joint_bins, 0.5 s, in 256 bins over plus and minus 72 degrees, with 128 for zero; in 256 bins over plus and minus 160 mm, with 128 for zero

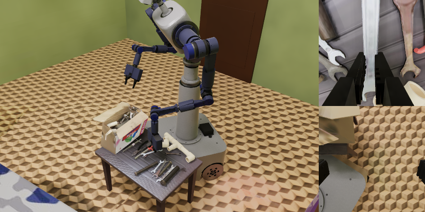R joints -87 78 83 -136 15 77 -18, 377 -233 290, 38 24 -89, 53 -85 0, 82. L joints 63 105 -77 -77 17 73 -25, 318 303 66, 0 0 -100, 15 -99 0, 8. Base. Head 0 75. Camera 678 1683 1408, -23 -79 -56, -96 27 0

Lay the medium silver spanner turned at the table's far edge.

128 128 128 128 128 128 128 255 124 130 122 130 129 129 117 0 128 128 128 128 128
